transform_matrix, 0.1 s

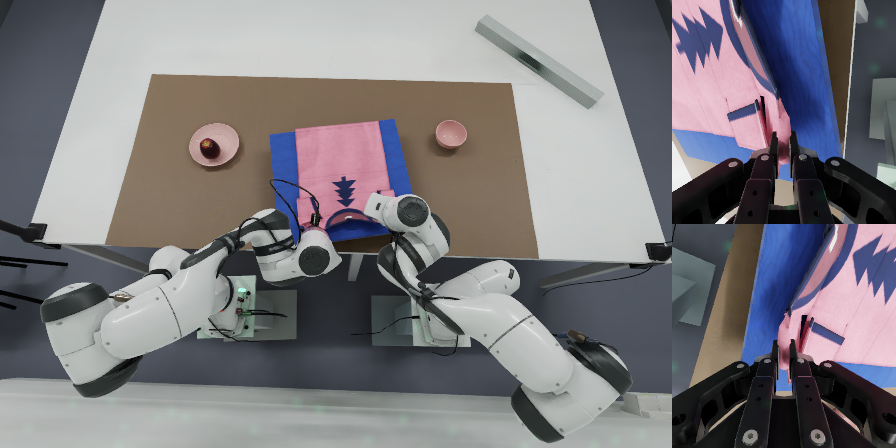R 229 -165 172, 29 5 -95, 86 42 29, 12. L 185 66 162, 49 9 -87, -87 10 -48, 12. Camera -146 -24 1179, 33 2 -94, 4 -100 0
right matrix: -0.418 0.859 0.294 0.229 0.904 0.424 0.048 -0.165 -0.084 0.286 -0.955 0.172; gripper: 0.012
left matrix: -0.043 -0.870 0.491 0.185 -0.991 0.101 0.092 0.066 -0.130 -0.483 -0.866 0.162; gripper: 0.012

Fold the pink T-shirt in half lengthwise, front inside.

right matrix: -0.417 0.859 0.296 0.230 0.905 0.423 0.048 -0.165 -0.084 0.288 -0.954 0.172; gripper: 0.005
left matrix: -0.044 -0.870 0.491 0.185 -0.991 0.102 0.092 0.066 -0.130 -0.483 -0.866 0.163; gripper: 0.005
